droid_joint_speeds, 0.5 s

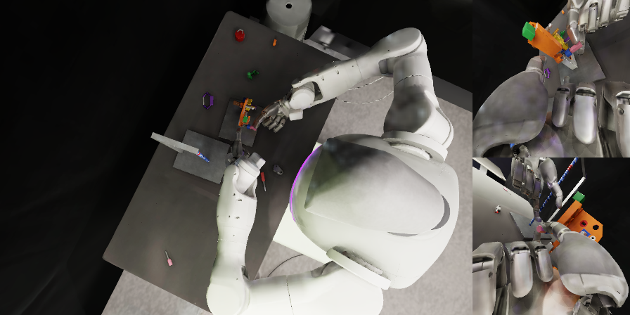R joints 32 -66 23 106 16 -2 -14, 375 -110 118, 31 94 17, 5 -19 98, 11, tips -47 -78 195, -46 -94 195, -29 -70 100, -9 -76 95, 8 -85 85. L joints 83 -38 -13 106 26 -47 -27, 408 -51 146, 15 -94 -32, -5 31 -95, 58, tips -53 63 197, -51 132 197, -23 78 97, -4 79 90, 17 85 83. Camera 347 107 1089, 4 -9 -100, -90 -44 0

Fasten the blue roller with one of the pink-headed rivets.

[-0.01, 0.05, 0.01, -0.07, 0.05, 0.09, 0.01, 1.00, 0.000, 0.000, 0.000, 0.000, 0.000, 0.000, 0.000, 0.000, 0.000, 0.000, 0.000, 0.000, 0.000, 0.000, 0.000, 0.00, 0.00, 0.00, 0.00, 0.00, 0.00, 0.00, 0.39, 0.000, 0.000, 0.000, 0.000, 0.000, 0.000, 0.000, 0.000, 0.000, 0.000, 0.000, 0.000, 0.000, 0.000, 0.000]
